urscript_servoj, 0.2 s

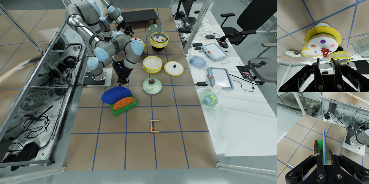R joints 43 -96 100 -86 -117 108, 285 -666 326, -46 -21 -86, -44 90 2, 30. L joints -120 -79 -140 -6 97 -186, 366 44 241, 66 -25 -71, 36 93 0, 47. Camera 424 -1125 998, 0 49 -87, 100 -1 -1
servoj([0.7427, -1.6686, 1.7527, -1.4990, -2.0486, 1.8882]) # right
rq_move(168) # right
servoj([-2.0958, -1.3770, -2.4491, -0.0991, 1.6846, -3.2475]) # left
rq_move(120) # left

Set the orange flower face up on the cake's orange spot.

rq_move(170) # right
servoj([-2.0756, -1.4236, -2.3764, -0.1642, 1.6750, -3.2376]) # left
